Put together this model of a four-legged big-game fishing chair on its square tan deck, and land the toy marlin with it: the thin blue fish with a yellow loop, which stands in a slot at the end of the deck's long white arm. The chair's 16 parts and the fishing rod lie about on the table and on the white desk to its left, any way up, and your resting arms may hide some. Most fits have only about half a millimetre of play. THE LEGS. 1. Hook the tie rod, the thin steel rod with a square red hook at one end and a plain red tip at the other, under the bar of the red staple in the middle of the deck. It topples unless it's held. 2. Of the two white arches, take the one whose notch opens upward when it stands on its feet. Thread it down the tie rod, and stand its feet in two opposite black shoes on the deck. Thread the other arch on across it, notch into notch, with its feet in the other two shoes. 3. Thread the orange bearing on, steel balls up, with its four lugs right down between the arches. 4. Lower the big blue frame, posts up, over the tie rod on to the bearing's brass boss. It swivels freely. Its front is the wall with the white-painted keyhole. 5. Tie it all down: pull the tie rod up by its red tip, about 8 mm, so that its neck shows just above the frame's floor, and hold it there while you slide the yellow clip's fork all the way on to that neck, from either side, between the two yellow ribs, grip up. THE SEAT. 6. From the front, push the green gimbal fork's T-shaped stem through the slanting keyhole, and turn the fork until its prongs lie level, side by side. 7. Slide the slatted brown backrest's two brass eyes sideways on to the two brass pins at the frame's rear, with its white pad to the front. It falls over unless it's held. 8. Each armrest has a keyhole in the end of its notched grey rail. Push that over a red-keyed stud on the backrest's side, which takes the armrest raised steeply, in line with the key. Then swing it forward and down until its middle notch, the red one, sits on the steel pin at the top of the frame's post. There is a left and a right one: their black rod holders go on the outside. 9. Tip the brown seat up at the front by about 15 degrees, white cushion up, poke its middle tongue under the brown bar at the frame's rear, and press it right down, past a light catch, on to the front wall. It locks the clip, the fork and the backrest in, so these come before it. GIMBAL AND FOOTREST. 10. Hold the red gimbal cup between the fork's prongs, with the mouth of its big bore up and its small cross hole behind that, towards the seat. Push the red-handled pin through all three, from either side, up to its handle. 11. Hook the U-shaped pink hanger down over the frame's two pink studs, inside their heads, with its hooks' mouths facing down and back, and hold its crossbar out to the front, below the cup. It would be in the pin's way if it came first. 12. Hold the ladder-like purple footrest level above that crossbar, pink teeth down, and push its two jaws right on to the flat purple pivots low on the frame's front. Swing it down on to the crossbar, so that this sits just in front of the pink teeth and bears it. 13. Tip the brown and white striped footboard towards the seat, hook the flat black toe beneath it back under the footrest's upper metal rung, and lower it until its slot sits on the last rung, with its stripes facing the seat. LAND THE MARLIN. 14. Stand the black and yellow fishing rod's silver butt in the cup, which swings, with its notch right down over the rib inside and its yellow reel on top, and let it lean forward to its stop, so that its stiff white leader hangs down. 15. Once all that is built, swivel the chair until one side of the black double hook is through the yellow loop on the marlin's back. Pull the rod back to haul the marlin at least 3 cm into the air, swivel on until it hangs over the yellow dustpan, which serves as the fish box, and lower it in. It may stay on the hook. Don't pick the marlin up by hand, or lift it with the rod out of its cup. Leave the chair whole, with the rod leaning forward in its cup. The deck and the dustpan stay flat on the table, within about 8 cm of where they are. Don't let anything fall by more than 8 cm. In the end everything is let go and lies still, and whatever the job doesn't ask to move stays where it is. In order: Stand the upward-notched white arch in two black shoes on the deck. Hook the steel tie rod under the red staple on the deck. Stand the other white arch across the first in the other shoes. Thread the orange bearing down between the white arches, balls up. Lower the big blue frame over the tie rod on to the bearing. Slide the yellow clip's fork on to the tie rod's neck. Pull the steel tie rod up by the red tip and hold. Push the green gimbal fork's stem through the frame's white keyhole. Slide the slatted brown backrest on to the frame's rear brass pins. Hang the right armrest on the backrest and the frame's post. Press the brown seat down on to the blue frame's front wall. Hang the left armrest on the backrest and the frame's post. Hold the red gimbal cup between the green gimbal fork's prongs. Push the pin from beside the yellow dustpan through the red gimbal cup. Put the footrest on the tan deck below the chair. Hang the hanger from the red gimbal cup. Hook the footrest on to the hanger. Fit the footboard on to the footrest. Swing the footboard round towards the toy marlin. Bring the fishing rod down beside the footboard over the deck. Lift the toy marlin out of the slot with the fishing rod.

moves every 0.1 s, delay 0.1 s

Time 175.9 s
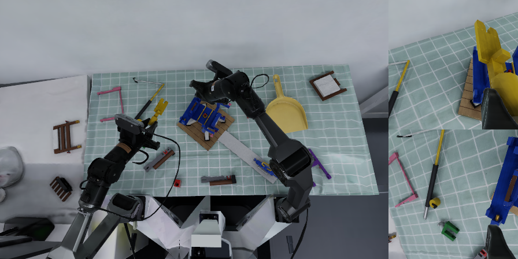C572 R492702344454585525582552477022 L454688316540550577590494457021

R510518493507485484500 L500518486501492477490
R510520493507484482500 L504528494500492476490
R508521494506485484500 L509533505499494480490
R506520495505487486500 L512534511499495485490
R505520496503488487500 L513533515500496489490
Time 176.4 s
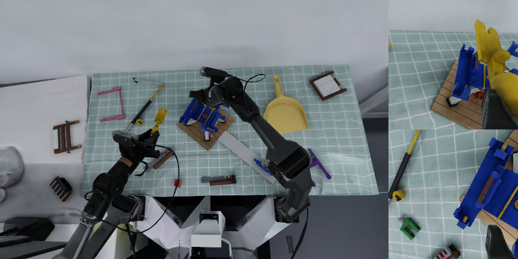C572 R495707342465590525593537497022 L454699312544541580589470466021

R504516498502491491500 L510523513500497493490
R504517497502491491500 L512524511500499495490
R504518497502491490500 L516528509499502497490
R504520497503489489500 L519535509499503497490
R503516498502491491500 L514526507500503498490
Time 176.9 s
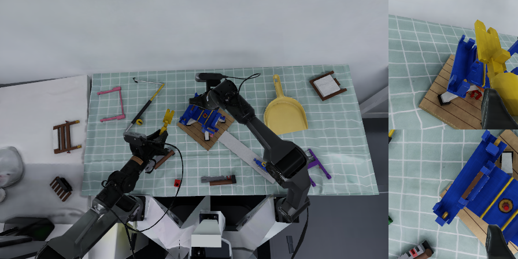C572 R496713341474593524596524512022 L460714316546540580587460470021

R503517498502491491500 L518524502500506498490
R503518499502490491500 L522527498499508498490
R503521498502489489500 L525533496498509498490
R502517498501491492500 L520524496499507499490
R502520499502491492500 L521522492499508498490
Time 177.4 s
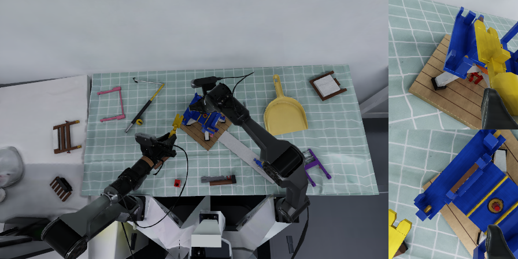C572 R497719340481596523596513525022 L467727316552542574584457466021

R502522500502491492500 L521522490499509497490
R501523501502491492500 L521523489498509497490
R500521502502492493500 L519520489498508497490
R500516502502494495500 L515514492499507498490
R500515503501496497500 L513510496499505498490
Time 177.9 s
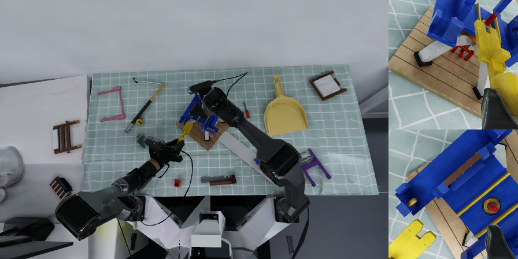C572 R497726340488597522594504534022 L473735312560543568579453460021

R499515503501497498500 L513508499499505498490
R499515503 L512507501499504499490
R500514503 L512505502500504499490
R500513504 L511502503501503499490
R500512504 L512501504501503498490
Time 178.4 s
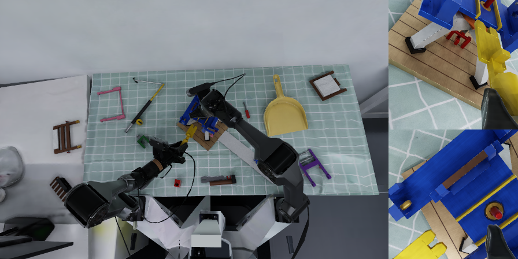C572 R497730340488597522593503536022 L476739312562545564577451459021

R500513504501499498500 L513500504501503498490
R500511503 L512500504501503498490
R501508502 L509498503502503499490
R501505502 L507497503502503499490
R500504501 L506497503502502499490
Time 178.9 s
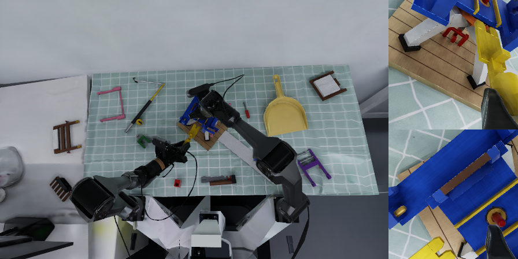C572 R497733341489597522593502537022 L478740312564545563576450458021

R500504501 L505497503
R500504501 L505497504
R500503501 L503497503
R500502500 L502498502
hold
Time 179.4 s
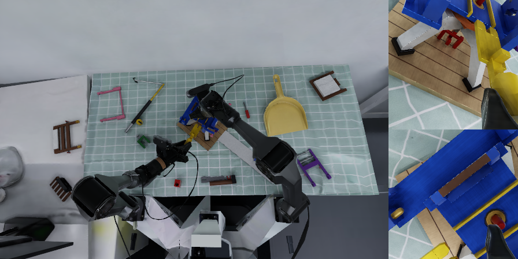C572 R497733342489597523593501537022 L479740312565544562575450457021

hold
hold
hold
R500504501500498500500
R499507502501496500500 L500500500499500499490
R499507502501496500500
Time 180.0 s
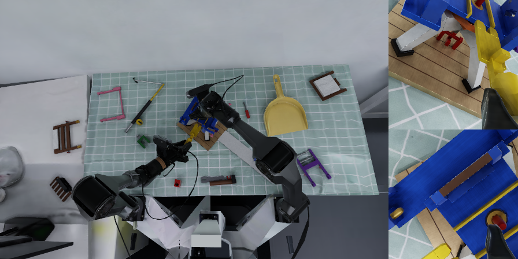C572 R497734341489597523593501538022 L479739313565543562575450457021

R499507502500496500500
R499507502500496500500
R499508502500496500500
R498509502
R498509502
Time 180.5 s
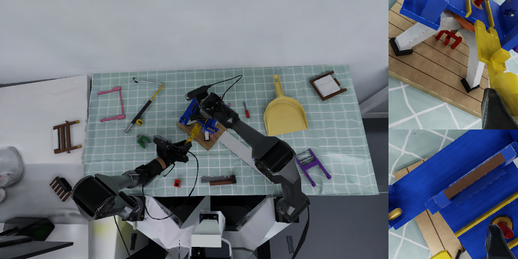C572 R496737342489597523590500543022 L479739312566543562574449457021

R499506502499499501478
R500503501499500501478
R501501500499500501491
R501501501499500501494
R501501501499500501494
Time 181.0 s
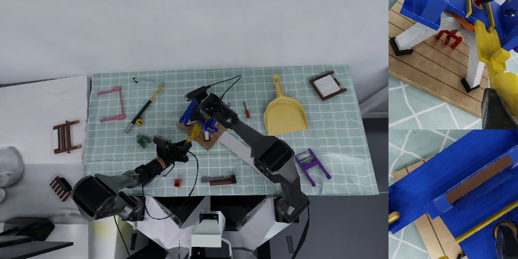C572 R496739342489597523590500544007 L479739312566543562574449457021

R501501501499500501494
hold
hold
hold
hold
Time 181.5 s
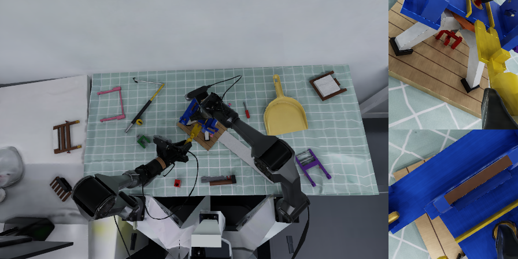C572 R496739343488597523590501545007 L479739312566543562574449457021

R500499500
R500497500
R500496500
R501495500
R501493501
R500492501
R501490501
R501489501
R501490501
R501491500
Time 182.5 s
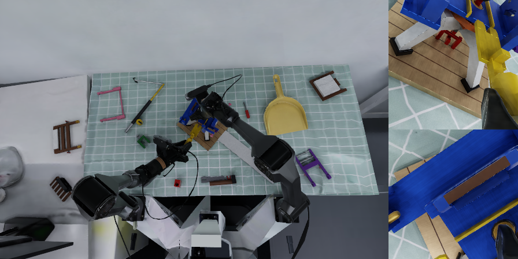C572 R496738343487597522590502544007 L479739312566543562574449457021

R501492501
R501492501
R500492501
R501492501
R501493500
R500495500
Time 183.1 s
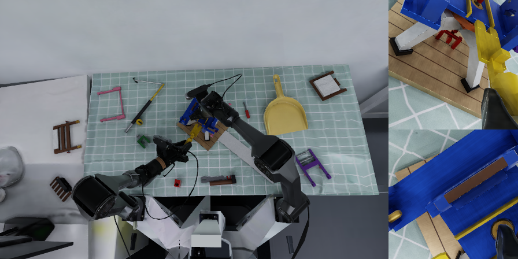C572 R496737343488597522590502544007 L479739312566543562574449457021

R500496500
R500497500
R500497500
R500498500
R500498500
R500498500
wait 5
L501500503
L503500505
L504499506
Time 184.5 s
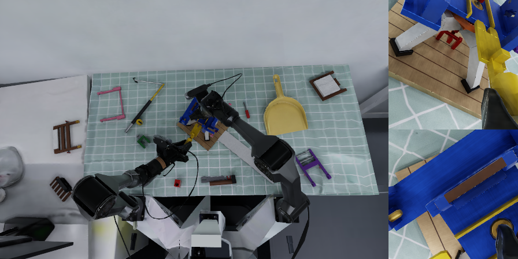C572 R496737343488597522590501544007 L479739313566543562574449457021

L504500506499500501490
L504501507
L503503506498500502490
L501504503498500502490
L499505501
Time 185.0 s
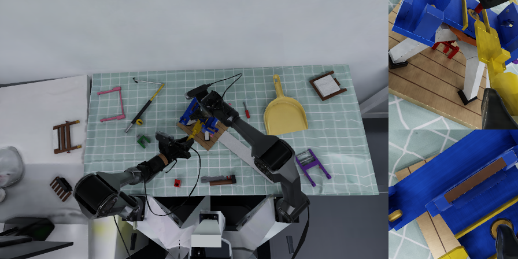C572 R496737343488597522590501544007 L482738316566542562574449456021

L498505499
L498504499
L499503499
L499504499
L499502500
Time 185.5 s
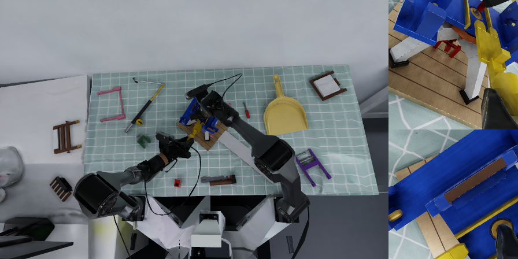C572 R496737343488597522590501544007 L481739316566544562574449457021

hold
hold
hold
hold
hold
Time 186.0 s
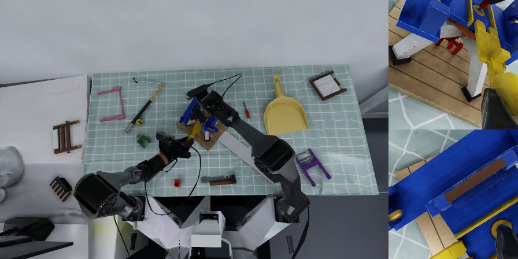C572 R496737343488597522590501544007 L481739316565545561575449457021

L500500500
L500500500499499500490
hold
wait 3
L502499503
L505500507
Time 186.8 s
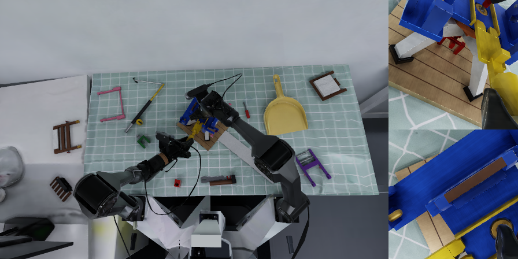C572 R496737343488597522590501544007 L481740316565546561575449458021

L506500509
L506503510
L505505510
L505505510
L505505509
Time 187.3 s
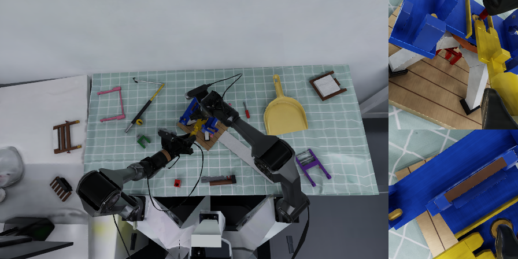C572 R496737343488597522590501544007 L484739320565544562575449458021

L504505509
L504506508
L503505506500501500490
L503505505
L503504505
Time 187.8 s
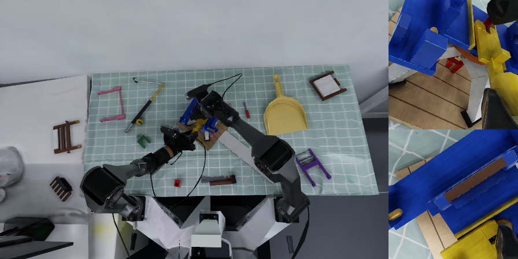C572 R496737343488597522590501544007 L486740323565545562575449459021

L504502506
L504501506
L504501506
L504501507
L503501505
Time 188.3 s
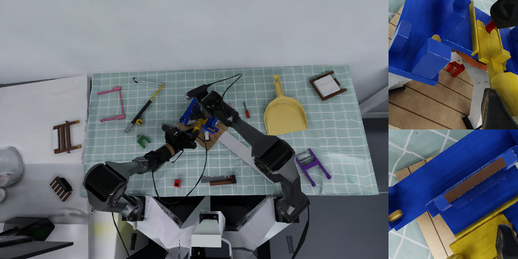C572 R496737343488597522590501544007 L487740325565544562575448459021

L502501503
L501501502
L501501502
L501501502
L501501502
L501501502
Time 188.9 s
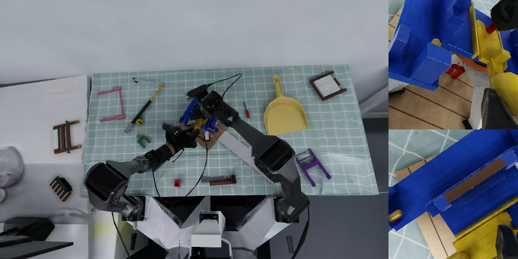C572 R496737343488597522590501544007 L487740326565544562575448458021

hold
hold
hold
R500500500500500501514
R500500500500500501514
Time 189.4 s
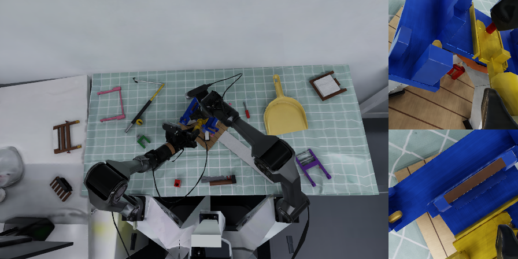C572 R496737343488597522590501544008 L487740326565544561575449458021

R499500500500500501511
R500510500
R500514499
R500513499
R501507499
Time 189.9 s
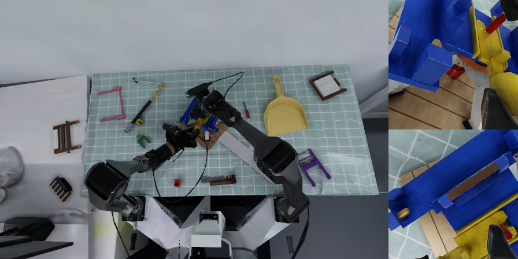C572 R496734343486596524590502544020 L487740326565544561575449458021

R503499498498500498500
R505485495 L500500500500499500514
R506476493 L500500500500500500514
R505477493 L500500501500499500512
R503481495 L495498495
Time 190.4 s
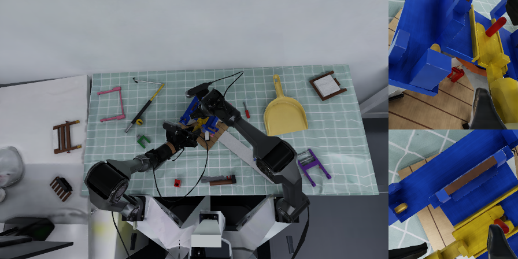C572 R497731342488597522590501544020 L488740327565544562574448458033

R501488497 L491496490
R500492497 L489495487
R500493498 L487496486
R500493498 L488499486498501501500
R500493498 L489500487
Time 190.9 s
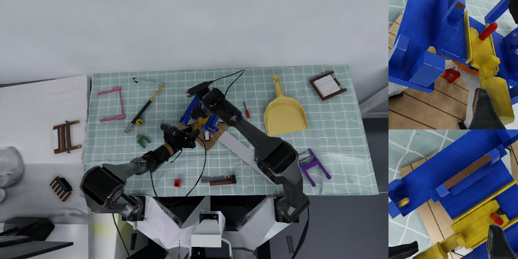C572 R497729342488597522590501544020 L485737325566542563574448458034

R500494498 L490501487
R499495498 L490501487
R500497499 L489501488
L491503489
L493504491
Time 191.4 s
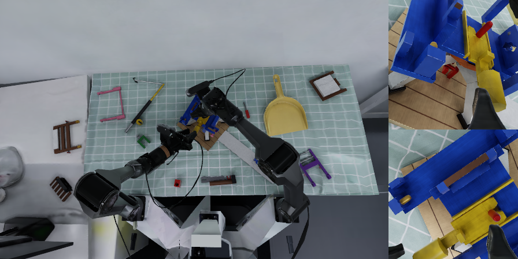C572 R498728341488597522590501544020 L483735323566542562573447457034

L495505492
L495505493
L495505494
L495505494
L496504495
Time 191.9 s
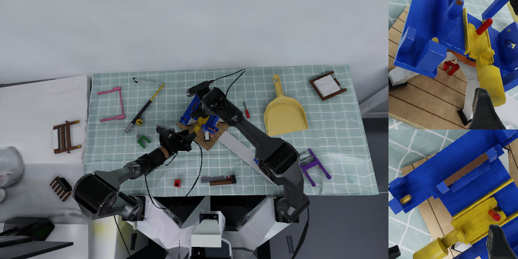C572 R498728341488597522590501544020 L482736322566543562574448458034

L498502497
hold
hold
hold
hold
